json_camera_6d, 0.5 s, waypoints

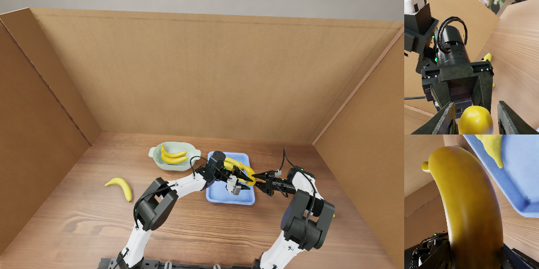R 252 218 805, -83 -6 55, 5 98 19, 35. L 210 222 743, 94 32 -8, -31 94 18, 37. Camera 901, 2 -69 -72
{"right": {"position": [0.252, 0.218, 0.805], "rotation": [0.554, -0.192, 0.810, 0.055, 0.979, 0.195], "gripper": 0.035}, "left": {"position": [0.210, 0.222, 0.743], "rotation": [-0.133, 0.141, -0.981, -0.307, 0.935, 0.176], "gripper": 0.037}}

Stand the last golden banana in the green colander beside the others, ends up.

{"right": {"position": [0.252, 0.218, 0.805], "rotation": [0.554, -0.193, 0.810, 0.062, 0.980, 0.191], "gripper": 0.000}, "left": {"position": [0.217, 0.222, 0.756], "rotation": [-0.106, 0.140, -0.984, -0.301, 0.939, 0.166], "gripper": 0.000}}
